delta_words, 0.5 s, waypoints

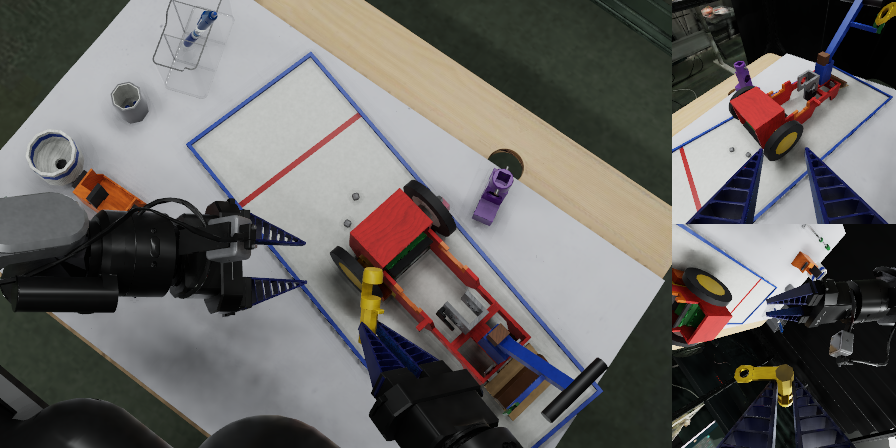R 35 942 124, -53 45 72, -78 -60 -20, 16. L -43 1051 217, 90 44 5, 4 4 -100, 43. Camera 1197, 0 97 24, 100 0 0

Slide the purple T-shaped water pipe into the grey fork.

R right 27 down 58 near 11 tipnear 16 cw 28 tipright 1 close 16 L right 118 down 10 away 51 tipnear 6 ccw 28 tipleft 7 open 1
